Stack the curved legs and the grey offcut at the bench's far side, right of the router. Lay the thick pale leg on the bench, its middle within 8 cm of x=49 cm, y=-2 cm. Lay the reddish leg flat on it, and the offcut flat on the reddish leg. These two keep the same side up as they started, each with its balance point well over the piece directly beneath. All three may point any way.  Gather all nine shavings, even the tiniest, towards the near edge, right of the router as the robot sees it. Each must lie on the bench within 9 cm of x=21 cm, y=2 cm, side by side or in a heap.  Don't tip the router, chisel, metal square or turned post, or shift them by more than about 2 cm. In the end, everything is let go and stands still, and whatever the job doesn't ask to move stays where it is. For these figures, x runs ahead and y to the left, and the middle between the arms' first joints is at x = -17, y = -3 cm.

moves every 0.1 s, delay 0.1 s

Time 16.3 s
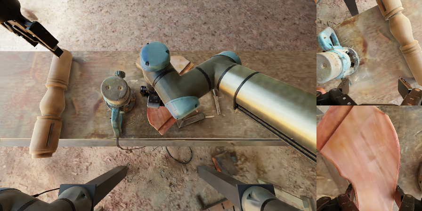C573 R496644302500600500400500507068 L414579315500600499409500542084

R524495572500457500490
R523497572500457500490
R523498572500458500490
R522501569500459500490
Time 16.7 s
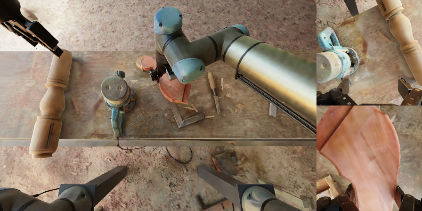C573 R504642328500600500411500454068 L414579315500600499409500542084

R521503565500461500490
R517510553500468500490
R514514542500475500490
R508517524499487500490
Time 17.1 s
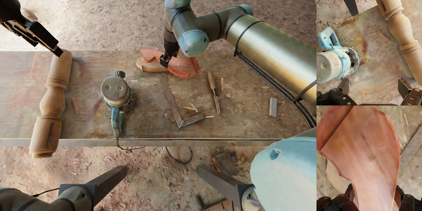C573 R511643350500600500440500420068 L414579315500600499409500542084

R504516514499494500490
R501514504
R500512501
R500506500501500500520
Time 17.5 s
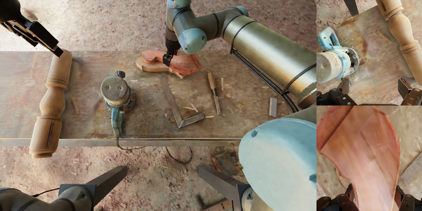C573 R513649355500600499447499415068 L414579315500600499409500542084

R500504499500500500520
R500500500500500500520
R500499500500500500512
hold
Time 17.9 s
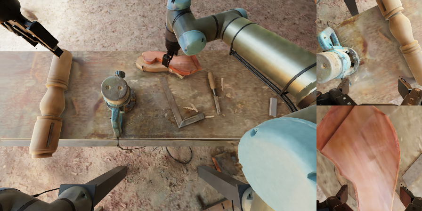C573 R513650355500600500447500415088 L414579315500600499409500542084

hold
hold
hold
R500488499
R501477499
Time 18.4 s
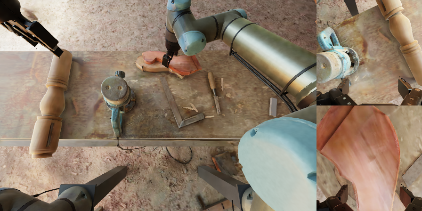C573 R513650355500600500447500415088 L414579315500600499409500542084

R513466494
R525465489
R545472480500507500500
R555481475500514500500
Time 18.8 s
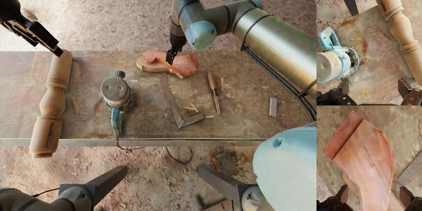C573 R519639352500600500447500415088 L414579315500600499409500542084

R565492471500520500500
R566496471500519500500
R567502470500519500495
R566503471500519500495
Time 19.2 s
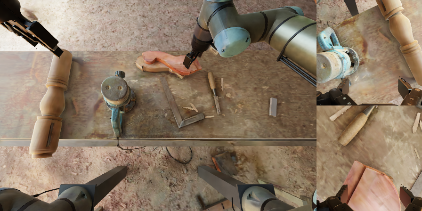C573 R544636341500600499428499431087 L414579315500600499409500542084

R566504470500520500491
R566504471500520500495
R567505470501519500491
R566505471501519500495
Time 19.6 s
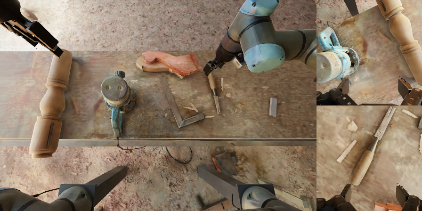C573 R565638332500600499415499448078 L414579315500600499409500542084

R566505470500519500490
R566504471500520500495
R567505470500519500491
R567505471500519500500
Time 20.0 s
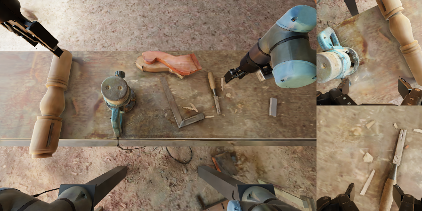C573 R589640321500600500405500470068 L414579315500600499409500542084

R566505471500519500491
R566505471500520500495
R566505470500520500490
R566506470500519500495
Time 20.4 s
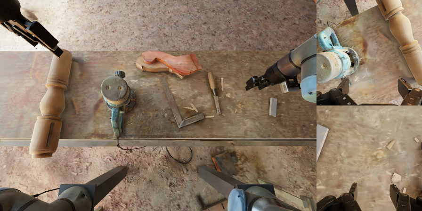C573 R612642311500600500400500494059 L414579315500600499409500542084

R565507471500519500492
R563508471500519500500
R556510475500517500500
R549512478500514500500
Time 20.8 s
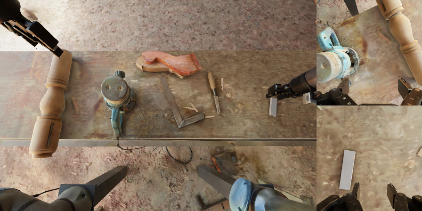C573 R636644300499600500402500517050 L414579315500600499409500542084

R533516486500509500500
R521520490500505500500
R507514496
R503507498
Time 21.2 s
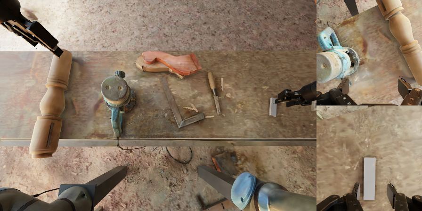C573 R647650295500600500404500528050 L414579315500600499409500542084

hold
hold
R501512499
R502524498500501500500
R502530498
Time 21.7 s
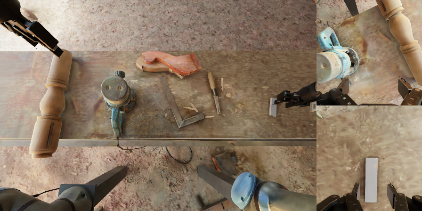C573 R648654295500600500404500528050 L414579315500600499409500542084

R501526498
R500518499
R500514499
R500507500499500500460
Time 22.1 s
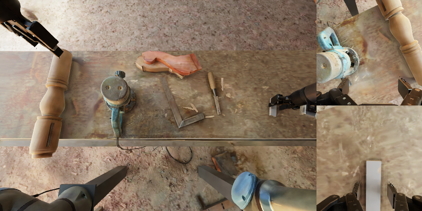C573 R648661294500600500404500529050 L414579315500600499409500542084

R500504500499500500460
R500501500500500500460
R500500500500500500470
R499500500500500500475
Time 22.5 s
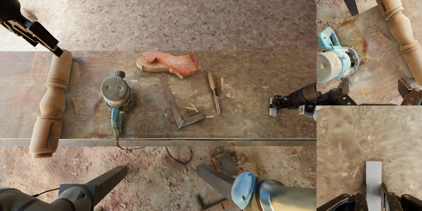C573 R648662294500600500404500529026 L414579315500600499409500542084

R499500500500500500475
R500500500500500500475
hold
R500492500
